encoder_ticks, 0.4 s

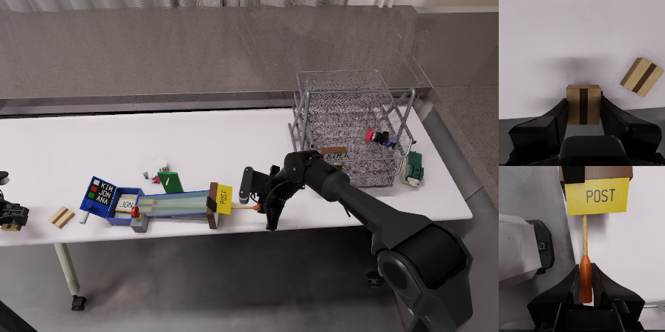R joints 26 107 -82 17 54 -65, 350 -57 101, 9 33 -94, 99 -14 5, 16. L joints 40 129 -103 -6 64 48, 362 600 51, 11 1 -99, -6 -100 -1, 41. Camera 7 -2 773, 57 -4 -82, -4 -100 1
2348,3266,1118,2246,2666,1312,16,2508,3516,878,1974,2775,2591,41

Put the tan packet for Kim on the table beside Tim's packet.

2348,3267,1114,2243,2665,1313,0,2512,3553,894,1972,2700,2582,35
